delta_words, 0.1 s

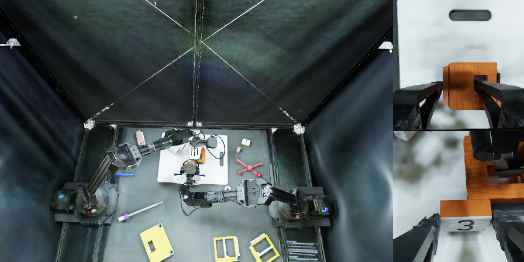R -1 1208 364, 3 50 86, 100 1 -4, 40. L 42 1210 443, 27 96 -1, -4 1 -100, 48. Camera 1254, 2 91 42, 100 -3 0

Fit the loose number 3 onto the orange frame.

R right 8 down 1 away 1 tipaway 0 close 40 L left 1 down 2 tipleft 1 close 45
